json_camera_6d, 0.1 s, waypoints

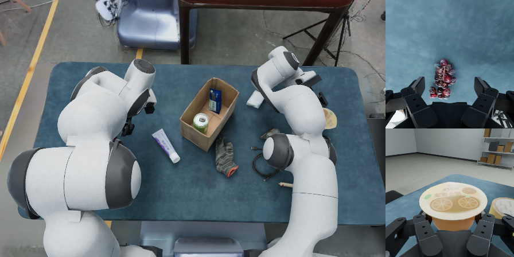R 512 -38 1160, 53 85 -8, -82 49 -28, 61. L -278 -13 1108, -41 53 74, 37 84 -40, 76. Camera 1126, 2 -41 -91
{"right": {"position": [0.512, -0.038, 1.160], "rotation": [0.204, -0.213, -0.956, -0.824, 0.489, -0.285], "gripper": 0.061}, "left": {"position": [-0.278, -0.013, 1.108], "rotation": [0.833, -0.113, 0.541, 0.372, 0.839, -0.397], "gripper": 0.076}}

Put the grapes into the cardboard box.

{"right": {"position": [0.503, -0.042, 1.145], "rotation": [0.154, -0.196, -0.968, -0.845, 0.481, -0.232], "gripper": 0.021}, "left": {"position": [-0.302, -0.006, 1.122], "rotation": [0.821, -0.101, 0.562, 0.366, 0.848, -0.382], "gripper": 0.076}}
